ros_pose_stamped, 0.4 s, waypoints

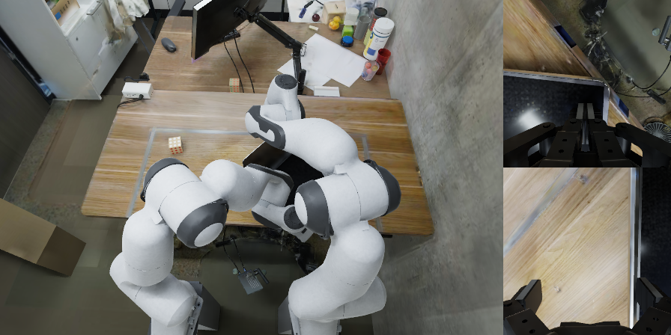R 610 -56 225, 13 14 -98, -67 -72 -19, 85. L 314 -154 39, 33 -3 -95, -71 65 -27, 1. Camera -118 -31 1207, 50 3 -87, 5 -100 0
right_pose: {position: {x: 0.6103, y: -0.0560, z: 0.2246}, orientation: {x: -0.925, y: 0.367, z: -0.036, w: 0.088}}
right_gripper: {position: 0.0846}
left_pose: {position: {x: 0.3143, y: -0.1536, z: 0.0394}, orientation: {x: -0.411, y: 0.897, z: -0.083, w: 0.143}}
left_gripper: {position: 0.0014}

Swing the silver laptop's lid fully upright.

right_pose: {position: {x: 0.6226, y: -0.0355, z: 0.2409}, orientation: {x: -0.929, y: 0.359, z: -0.031, w: 0.086}}
right_gripper: {position: 0.0849}
left_pose: {position: {x: 0.3141, y: -0.1534, z: 0.0354}, orientation: {x: -0.411, y: 0.897, z: -0.081, w: 0.140}}
left_gripper: {position: 0.0004}
